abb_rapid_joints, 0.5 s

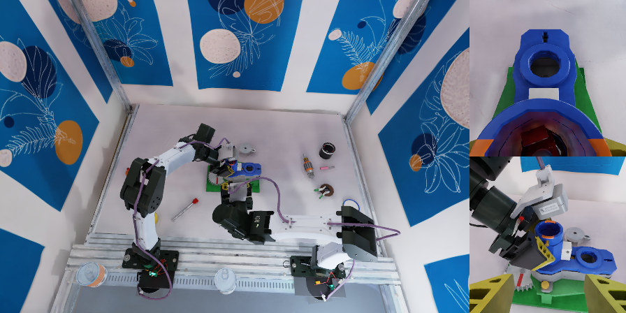R joints 79 87 56 -8 67 35, 218 13 222, 96 13 -25, 14 -99 1, 47. L joints -23 108 78 -31 44 53, 356 28 121, 3 -76 -64, -100 -4 0, 50. Camera -165 18 991, 55 0 -84, 4 -100 3
T_ROB_R: MoveAbsJ [79.2,86.8,56.5,-7.9,67.3,35.3], vmax, fine, tool0;
T_ROB_R: g_MoveTo 47.1;
T_ROB_L: MoveAbsJ [-23.3,108.4,78.0,-30.9,43.9,52.8], vmax, fine, tool0;
T_ROB_L: g_MoveTo 50.0;

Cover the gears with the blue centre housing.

T_ROB_R: g_MoveTo 46.9;
T_ROB_L: MoveAbsJ [-23.2,108.5,77.1,-29.8,44.0,52.8], vmax, fine, tool0;
T_ROB_L: g_MoveTo 40.8;
